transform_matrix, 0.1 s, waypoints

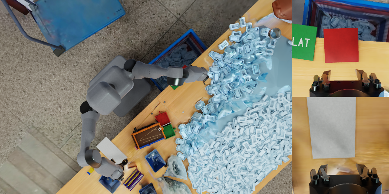R 487 -390 53, 14 2 -99, -2 100 2, 70. L 356 525 48, 1 0 -100, -9 100 0, 60. Camera 153 167 2011, 3 -2 -100, 69 72 1
right matrix: -0.990 -0.019 0.141 0.487 -0.016 1.000 0.020 -0.390 -0.141 0.018 -0.990 0.053; gripper: 0.070
left matrix: -0.995 -0.095 0.009 0.356 -0.095 0.995 -0.003 0.525 -0.008 -0.003 -1.000 0.048; gripper: 0.060

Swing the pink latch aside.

right matrix: -0.989 -0.028 0.144 0.470 -0.028 1.000 0.005 -0.333 -0.144 0.001 -0.990 0.087; gripper: 0.066
left matrix: -0.996 -0.089 -0.001 0.356 -0.089 0.996 0.005 0.525 0.001 0.005 -1.000 0.048
